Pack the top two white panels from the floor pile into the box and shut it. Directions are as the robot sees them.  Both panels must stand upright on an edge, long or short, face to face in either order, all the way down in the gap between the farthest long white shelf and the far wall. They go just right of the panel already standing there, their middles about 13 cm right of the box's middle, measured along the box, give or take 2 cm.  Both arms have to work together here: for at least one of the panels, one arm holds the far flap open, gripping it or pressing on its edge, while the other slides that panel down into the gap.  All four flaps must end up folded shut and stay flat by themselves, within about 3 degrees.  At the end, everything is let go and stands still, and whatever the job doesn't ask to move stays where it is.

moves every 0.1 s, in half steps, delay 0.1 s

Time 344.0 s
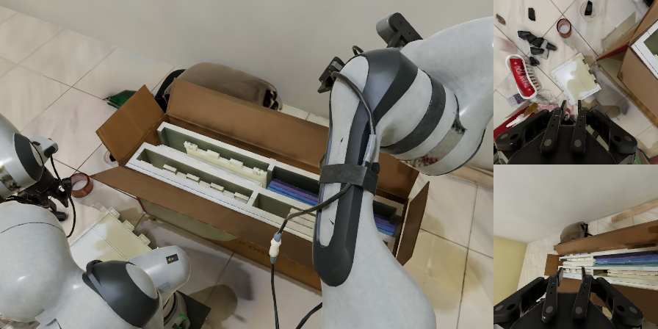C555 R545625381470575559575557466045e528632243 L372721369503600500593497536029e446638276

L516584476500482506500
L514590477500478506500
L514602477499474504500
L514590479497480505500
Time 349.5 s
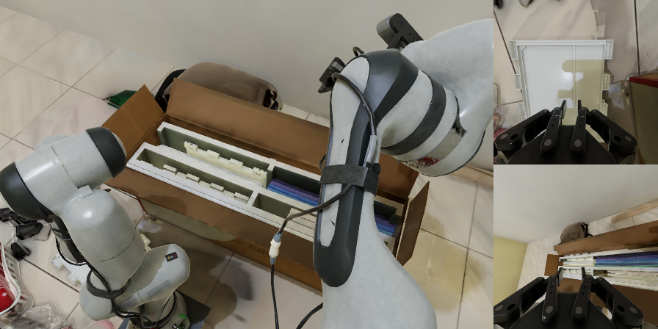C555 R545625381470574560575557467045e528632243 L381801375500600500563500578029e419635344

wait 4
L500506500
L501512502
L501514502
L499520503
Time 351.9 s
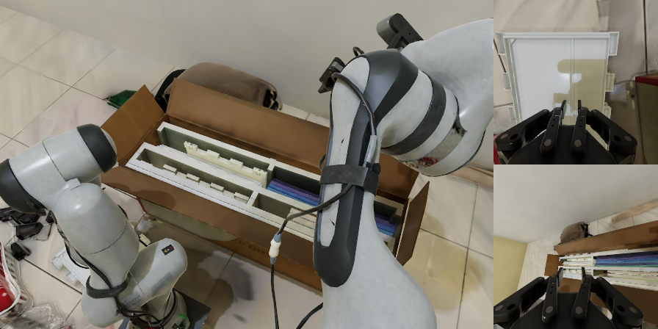C555 R545625381470574560575557467045e528632243 L382809375500600500562500578029e411641350

L492542507
L494540506
L494538508
L494538508
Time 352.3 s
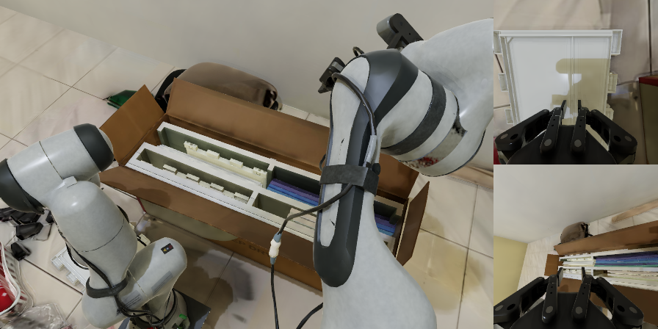C555 R545625381470574560575557467045e528632243 L382811375500600500562500578029e409642351

L494538508
L494538508
L494538508
L496538508
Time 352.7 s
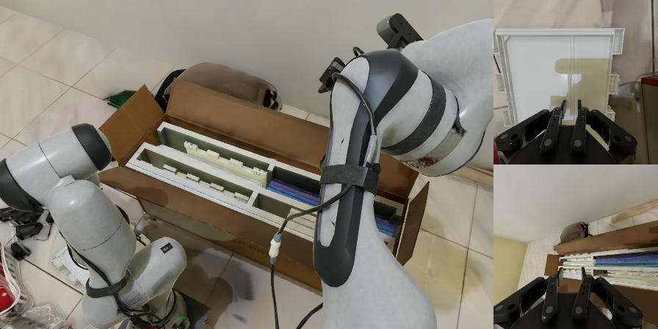C555 R545625381470574560575557467045e528632243 L381813375500600500562500578029e407644353

L496538508
L496538508
L496538508
L496538508
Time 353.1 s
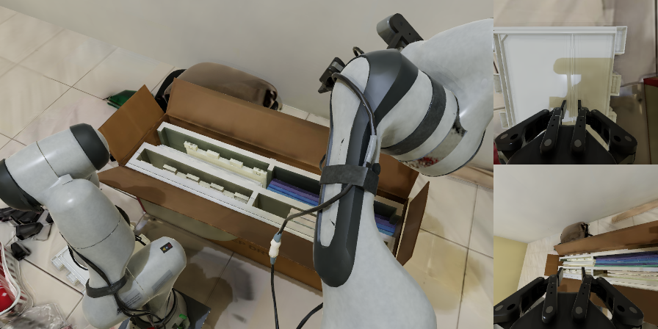C555 R545625381470574560575557467045e528632243 L381815375500600500562500579029e406645354

L496538508
L498540507
L500500500
L500500500500500500500
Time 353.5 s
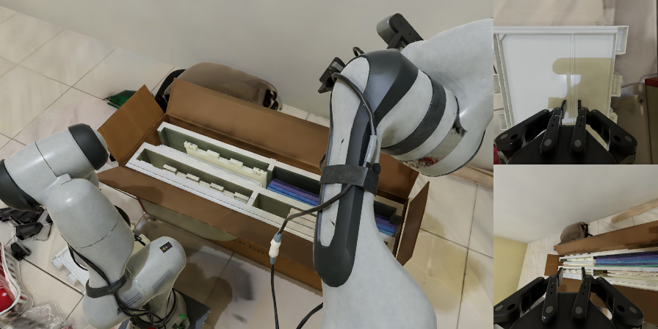C555 R545625381470574560575557467045e528632243 L381815375500600500562500579029e405646354

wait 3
L503500497
L503500497500500500472
L503500497500500500472
L502500499500500500473
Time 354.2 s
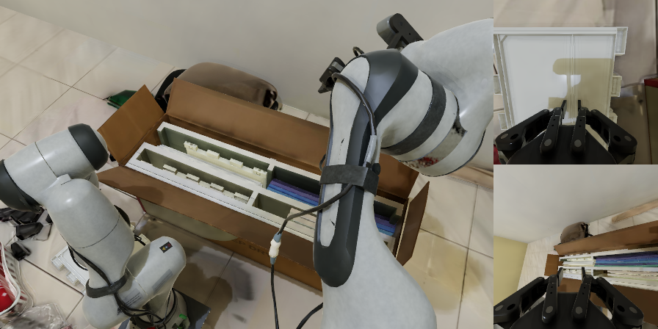C555 R545625381470574560575557467045e528632243 L381815375500600500562500579013e405645354

L500500500500500500488
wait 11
L500482500
L500466500
L496434495
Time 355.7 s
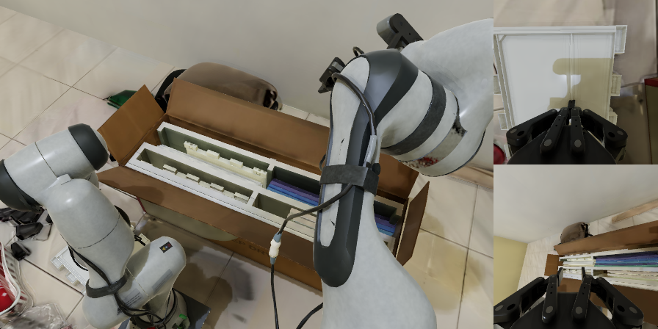C555 R545625381470574560575557467045e528632243 L381814375500600500562500579003e407644352

L493408492
L489382487
L491366486
L483358478
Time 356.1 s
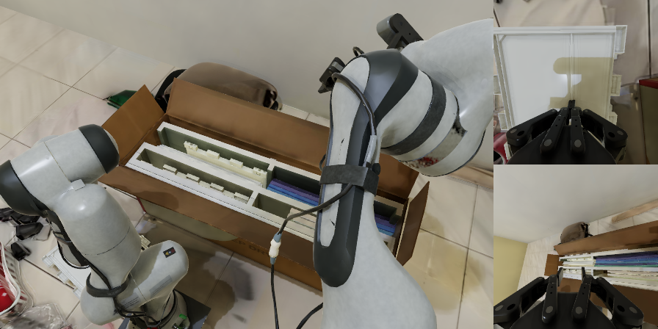C555 R545625381470574560575557467045e528632243 L377804373499600499562501578003e415637345

L473352469e568444271
L458348461e567466269
L444346457
L439346459505502503498
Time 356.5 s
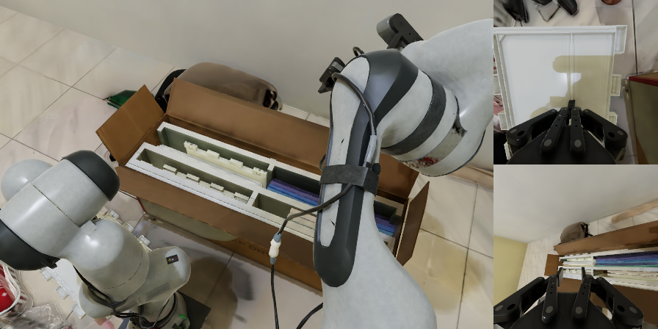C555 R545625381470574560575557467045e528632243 L373784368501600499563500578003e426629319

L433346460503506503498
L437344467500516506498
L443344472498526507498
L454342479498536507498
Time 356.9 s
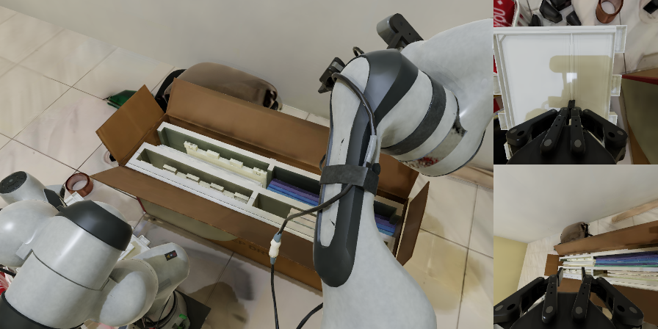C555 R545625381470574560575557467045e528632243 L367763363503600502566497575003e437631294

L462340485496544508498
L467336489497548509498
L473334494497552509498
L474334498497552509498
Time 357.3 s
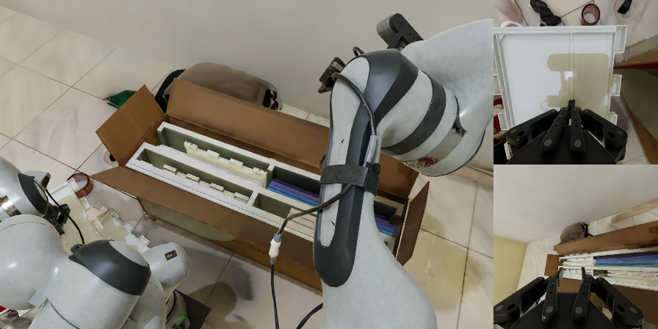C555 R545625381470574560575557467045e528632243 L365741361504600502580496559003e445636281

L477334499496552508498
L483340505495552506498
L491346511497552505498
L510362524501550502498
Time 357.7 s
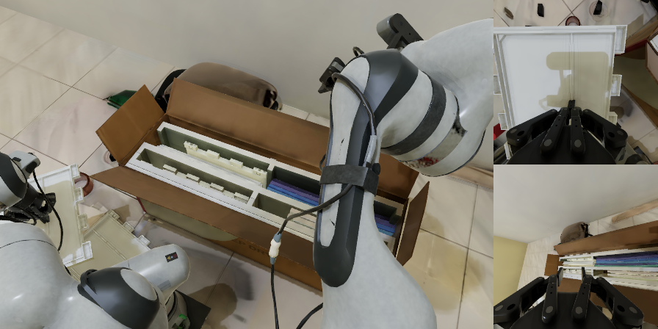C555 R545625381470574560575557467045e528632243 L365718360503600502594497535003e447640273

L527376533503550497498
L547402544508544491498
L558422551509540489498
L556440550510534491498
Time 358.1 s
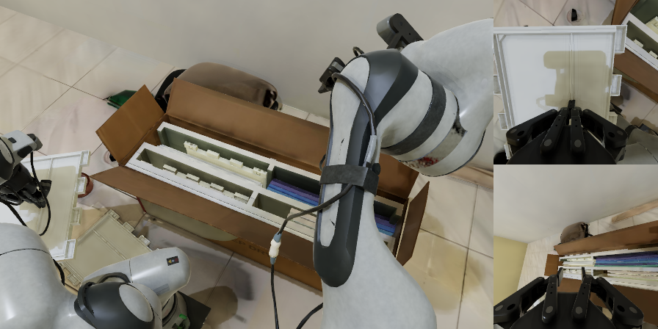C555 R545625381470574560575557467045e528632243 L371702364506600504599494510003e444642270

L560450550509532489498
L564454551511530488498
L566454550511530488498
L569454552511530488498
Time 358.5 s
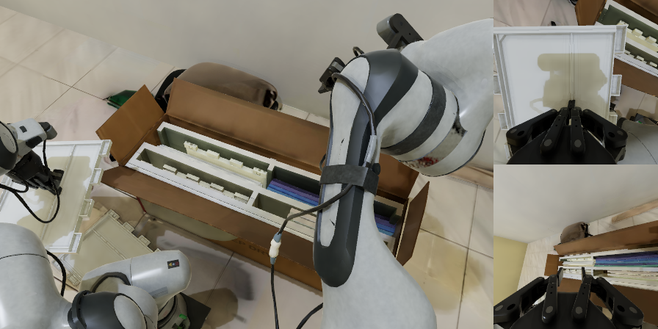C555 R545625381470574559575557467045e528632243 L383697371515599508599486490003e440643268

L571452553510530486498
L569454552510530486498
L569454554510530486498
L569454554511530488498e468488518
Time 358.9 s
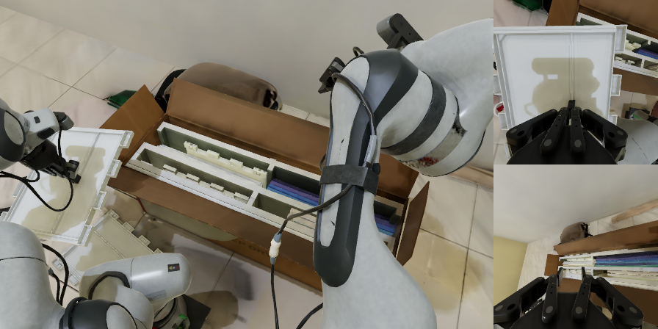C555 R545625381470574559575557467045e528632243 L394693376523597511595481475003e437644267

L569454554511530488498e471486520
L571454553511530488498
L571454553510530486498
L569456554508528487498
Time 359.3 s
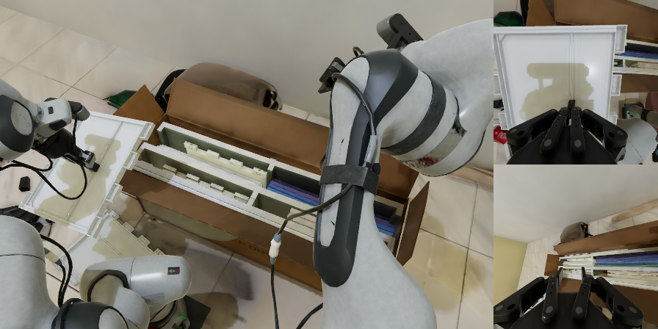C555 R545625381470574559575557467045e528632243 L406689382531594513588476458003e433644267

L569456558508530487498
L569456560508530487498
L567458560508530487498
L569460564507530487498
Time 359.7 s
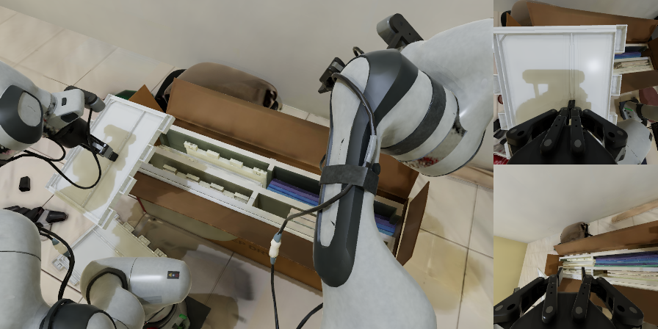C555 R545625381470574559575557467045e528632243 L419684387540590513577474443003e428644268

L568462569507530487498
L564462570507528487498
L569464571508528487498
L570464570508530485498
